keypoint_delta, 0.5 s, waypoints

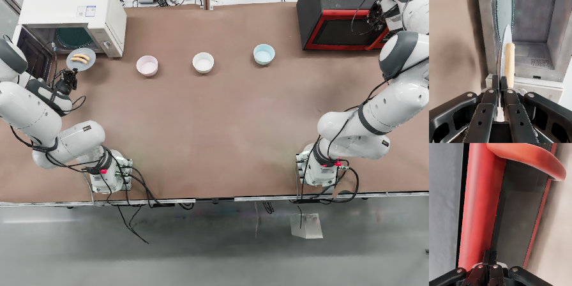R 717 935 898, -15 84 53, 21 55 -81, 2. L -742 1086 724, 18 26 95, 5 -97 26, 4. Camera 1202, -1 96 29, 100 1 0

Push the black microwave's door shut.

R501499509497493508499499502 L496498513484505501485496503
